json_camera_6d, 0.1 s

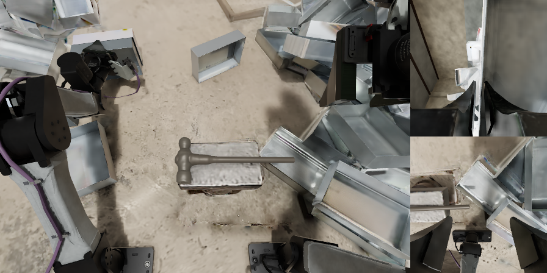R 256 -66 324, -2 -2 100, 100 1 2, 87. L -355 -307 622, 13 -90 42, -2 42 91, 12. Camera 559, 2 -44 -90
{"right": {"position": [0.256, -0.066, 0.324], "rotation": [0.007, -1.000, -0.017, 1.000, 0.006, 0.020], "gripper": 0.087}, "left": {"position": [-0.355, -0.307, 0.622], "rotation": [0.991, 0.129, -0.040, -0.019, 0.423, 0.906], "gripper": 0.012}}

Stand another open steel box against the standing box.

{"right": {"position": [0.256, -0.066, 0.324], "rotation": [0.007, -1.000, -0.017, 1.000, 0.007, 0.020], "gripper": 0.087}, "left": {"position": [-0.354, -0.306, 0.623], "rotation": [0.991, 0.127, -0.043, -0.016, 0.430, 0.903], "gripper": 0.054}}
